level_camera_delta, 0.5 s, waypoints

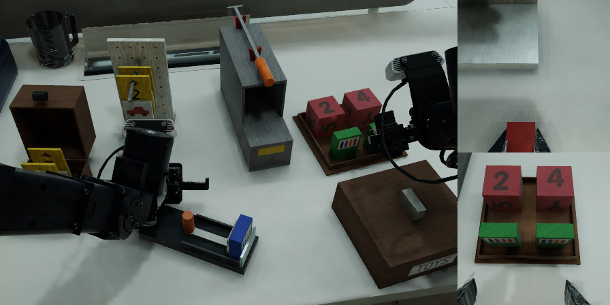R 247 481 494, -22 71 67, 95 1 30, 59. L -114 587 490, 1 65 76, 100 0 -1, 17. Camera 602, 0 73 68, 100 0 0

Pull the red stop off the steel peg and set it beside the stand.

R500500500500500500501 L500502500500500499539
